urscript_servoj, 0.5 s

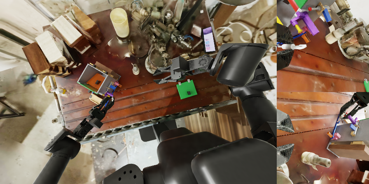R joints -42 -34 34 -136 -49 85 26, 351 24 156, 9 68 -72, 98 -20 -6, 27. L joints -34 109 -87 -112 23 -37 -6, 296 329 72, 52 -65 -56, -85 -32 -42, 12. Camera 288 136 700, 1 1 -100, -25 -97 -1
servoj([-0.7350, -0.6014, 0.5943, -2.3784, -0.8605, 1.4894, 0.4591]) # right
rq_move(182) # right
servoj([-0.5936, 1.8964, -1.5098, -1.9595, 0.4101, -0.6426, -0.0963]) # left
rq_move(224) # left

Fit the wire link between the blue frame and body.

rq_move(181) # right
servoj([-0.5830, 1.8862, -1.4114, -1.9272, 0.7054, -0.5877, -0.4343]) # left
rq_move(255) # left
